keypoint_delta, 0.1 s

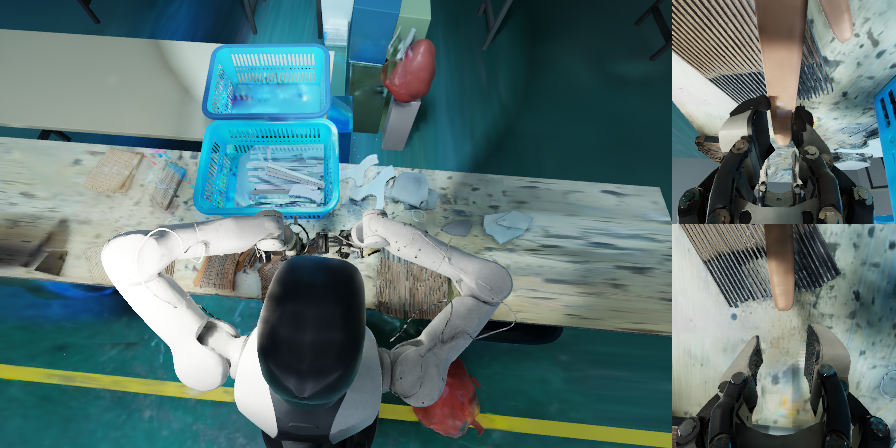R 2 982 278, -50 86 0, -5 -3 100, 38. L -113 981 269, 26 97 3, -12 0 99, 17. Camera 1072, 1 94 35, 100 -1 0

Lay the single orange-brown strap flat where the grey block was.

R500500500499500504500500495 L507499501501500483497500511
